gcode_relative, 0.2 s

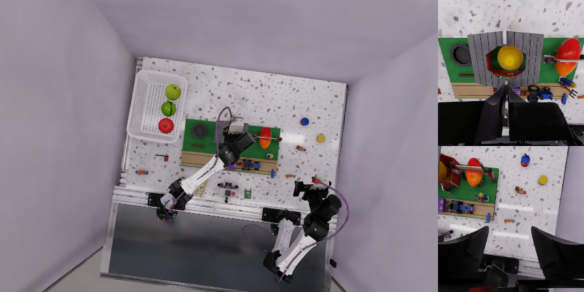R 207 -337 237, 74 11 -66, 14 -99 -1, 84. L 351 13 175, 47 4 -88, 3 -100 -3, 5. Camera 274 52 1429, 4 1 -100, 13 -99 -1

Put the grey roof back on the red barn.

T1 G91 G1 X0.0 Y0.0 Z0.0 A0.0 B0.0 C0.0 S83.6
T2 G91 G1 X0.1 Y0.5 Z-3.6 A0.1 B0.1 C-0.1 S0.0
